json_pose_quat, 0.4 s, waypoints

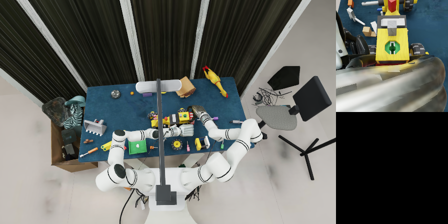R 434 -171 119, -1 68 -73, 100 1 -1, 60, tips -8 81 134, -19 132 151, -18 82 83, -33 77 73, -53 77 67. L 352 -145 39, 26 1 -97, 2 -100 0, 24, tips -5 94 135, 14 115 159, 19 77 104, 39 77 99, 54 76 80. Camera -154 7 1356, 45 -3 -89, -6 -100 0
{"right": {"position": [0.434, -0.171, 0.119], "rotation": [0.262, -0.656, -0.661, -0.253], "gripper": 0.060, "thumb": [-0.008, 0.081, 0.134], "index": [-0.019, 0.132, 0.151], "middle": [-0.018, 0.082, 0.083], "ring": [-0.033, 0.077, 0.073], "little": [-0.053, 0.077, 0.067]}, "left": {"position": [0.352, -0.145, 0.039], "rotation": [0.003, -0.991, -0.011, -0.131], "gripper": 0.024, "thumb": [-0.005, 0.094, 0.135], "index": [0.014, 0.115, 0.159], "middle": [0.019, 0.077, 0.104], "ring": [0.039, 0.077, 0.099], "little": [0.054, 0.076, 0.080]}}

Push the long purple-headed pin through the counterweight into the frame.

{"right": {"position": [0.436, -0.170, 0.120], "rotation": [0.260, -0.656, -0.661, -0.257], "gripper": 0.013, "thumb": [-0.008, 0.080, 0.134], "index": [-0.019, 0.131, 0.151]}, "left": {"position": [0.349, -0.146, 0.039], "rotation": [0.002, -0.992, -0.006, -0.129], "gripper": 0.000, "thumb": [-0.005, 0.093, 0.136], "index": [0.014, 0.115, 0.158]}}
